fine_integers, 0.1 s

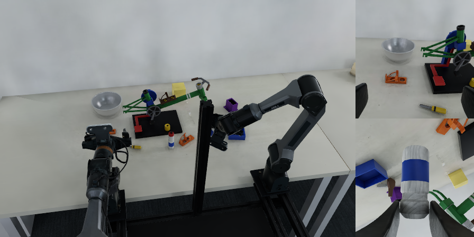R 203 -136 154, 73 -8 -68, 41 84 35, 30. L 176 274 191, 96 -10 -28, -9 -99 5, 99. Camera -688 184 1000, 74 -13 -66, -16 -99 2
20326,-13616,15397,6880,22268,1940,2999,17621,27432,19115,24380,-618,18256,9938

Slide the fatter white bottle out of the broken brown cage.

20370,-13553,14005,4489,21552,1351,0,17622,27431,19116,24380,-617,18256,9940
